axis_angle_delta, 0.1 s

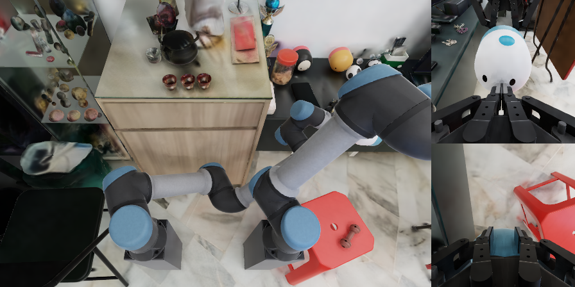R 412 -710 258, -5 21 -98, -100 0 5, 30. L 413 -563 248, -2 -87 -49, -100 -1 5, 1. Camera -152 18 1104, 51 -2 -86, 0 -100 2

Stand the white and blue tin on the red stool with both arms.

right position: -2.2 1.0 -1.4; rotation: 0.42 -0.04 -0.90 5.0; gripper: 3.1
left position: -1.4 -0.2 -2.0; rotation: 0.20 0.03 -0.98 4.7; gripper: 0.0
